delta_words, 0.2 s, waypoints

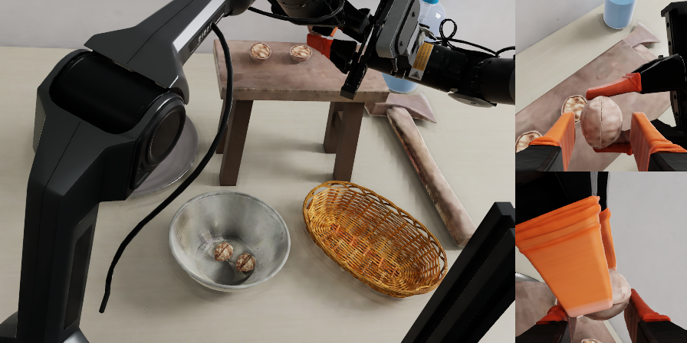R 152 428 710, -92 2 40, 34 -46 82, 36. L 140 405 697, 41 70 59, 84 -3 -54, 40. Camera 704, 10 71 70, 99 -14 0

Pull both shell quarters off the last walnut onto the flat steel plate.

R right 0 tipaway 0 close 7 L close 6
